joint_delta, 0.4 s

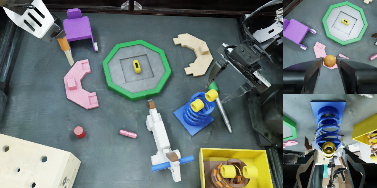R joints -46 -30 60 52 64 -107, 20 -234 136, -43 56 -71, -80 -59 2, 50. L joints 7 -22 20 18 68 -41, 100 160 271, 33 -36 -87, -72 -70 2, 19. Camera -261 -11 699, 44 -4 -90, 1 -100 5

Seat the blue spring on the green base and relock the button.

R515513516530477488501 L500500500500500500481
